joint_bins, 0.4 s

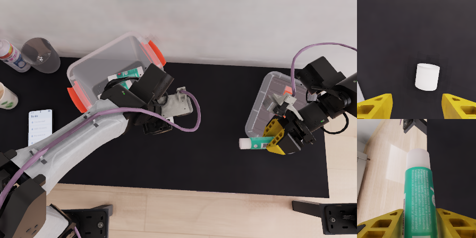R joints 29 103 68 -58 -63 -40, 195 -121 151, -46 77 -45, 70 0 -71, 29. L joints -39 105 69 -38 7 36, 292 141 65, 15 -28 -95, -96 -25 -7, 46. Camera 109 102 771, 23 -1 -97, -2 -100 0

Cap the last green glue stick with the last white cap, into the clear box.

128 128 128 128 128 128 0 131 134 130 128 134 137 125
